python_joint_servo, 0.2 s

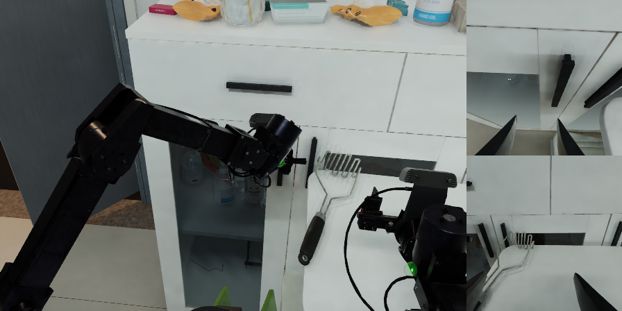R joints 2 2 4 -4 1 4, 245 -301 143, 100 1 -9, 0 -100 -7, 88. L joints -51 128 96 -8 -40 -28, 456 -66 62, 84 -3 -53, -4 -100 0, 40. Camera -338 -70 609, 82 9 -56, 11 -99 0
right.servo_j([0.028, 0.033, 0.075, -0.077, 0.021, 0.067])
right.gripper.move(0.088)
left.servo_j([-0.890, 2.233, 1.672, -0.131, -0.697, -0.491])
left.gripper.move(0.040)

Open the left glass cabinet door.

left.servo_j([-0.880, 2.356, 1.886, -0.261, -0.679, -0.499])
